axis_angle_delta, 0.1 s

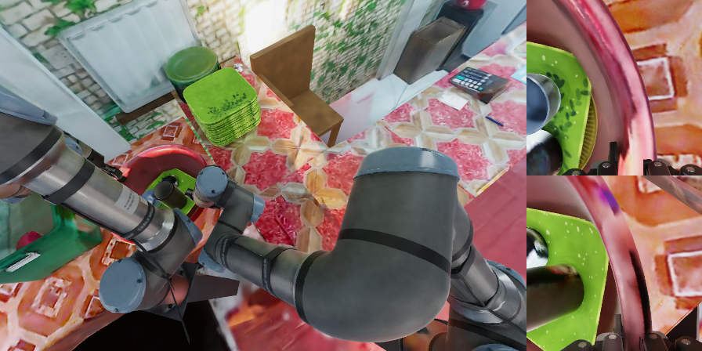R 289 363 207, 6 44 -90, -12 -89 -45, 13. L 334 746 210, -2 -18 -98, 13 98 -18, 20. Camera 72 3 962, 43 18 -88, 20 -97 -10

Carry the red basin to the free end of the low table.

right position: -0.3 0.2 -2.0; rotation: 0.92 0.05 0.39 0.4; gripper: 0.0
left position: -0.2 0.1 -2.1; rotation: 0.07 -0.19 0.98 0.3; gripper: 0.0
